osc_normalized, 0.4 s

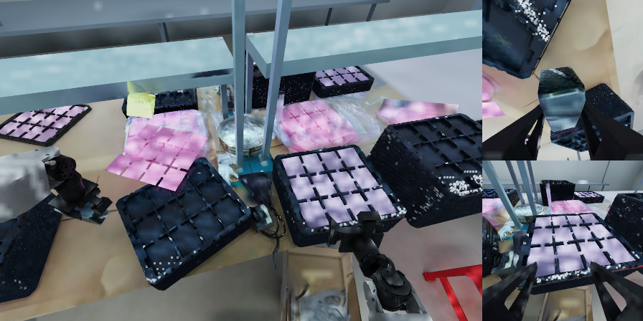R 442 -253 202, 93 0 -37, 1 -100 3, 90. L 477 544 200, -5 17 -98, -95 31 10, 54. Base. Head 0 50. Camera 159 60 809, 65 0 -76, 0 -100 0

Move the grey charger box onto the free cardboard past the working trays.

[0.000, 0.000, 0.000, 0.000, 0.000, 0.000, -0.99, -0.143, 0.545, -0.264, 0.034, -0.018, 0.181, 0.69, 0.000, 0.000, 0.003, 0.000, 0.000]
